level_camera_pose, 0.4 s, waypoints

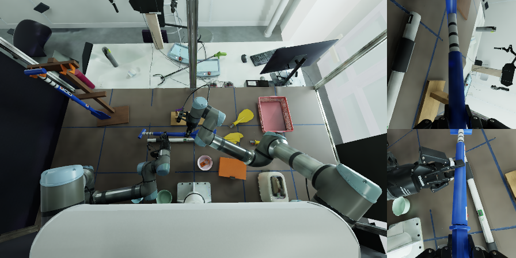R -47 1004 295, -26 92 -30, 23 37 90, 26. L -211 1069 312, -8 49 87, -27 -85 46, 29. Camera 1276, -1 95 32, 100 1 0
R488751324474592470523537590026 L447767328492549587473415546029

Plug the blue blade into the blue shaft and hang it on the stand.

R489748326475592470524536590056 L446768328491549587473415546000
